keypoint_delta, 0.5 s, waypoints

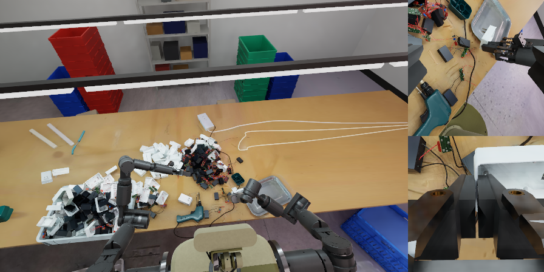R 150 1148 557, -7 88 46, 97 -5 24, 1. L -129 941 595, 81 57 14, 56 -67 -48, 76. Camera 1245, -2 73 69, 100 3 0

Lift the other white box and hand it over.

R499496500504500502496500500 L510518501511452507526489480
